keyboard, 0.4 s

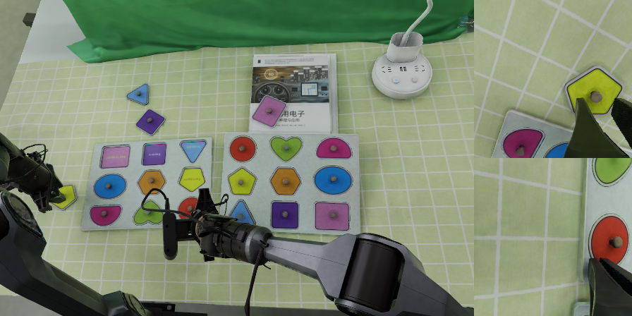R -178 817 229, -32 88 36, -3 -39 92, 4. L -521 802 302, 1 100 -1, -39 1 92, 31. Camera 837, -11 90 41, 99 12 0

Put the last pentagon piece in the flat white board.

R> a1 L> f2 s2
